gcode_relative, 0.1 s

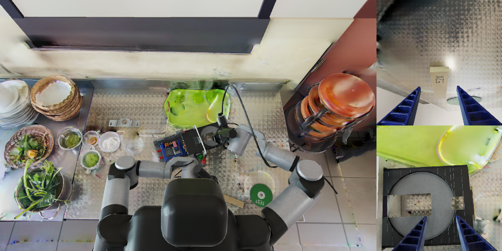R 473 -191 103, 48 17 -86, 32 -95 -1, 44. L 178 -164 41, -18 -47 -87, 93 -36 0, 54. Camera 44 -2 1171, 41 -2 -91, 0 -100 2

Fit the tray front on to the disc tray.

T1 G91 G1 X0.0 Y0.0 Z0.0 A0.0 B0.0 C0.0 S43.4
T2 G91 G1 X-0.3 Y-1.8 Z-1.7 A-0.1 B-0.1 C-0.1 S53.5
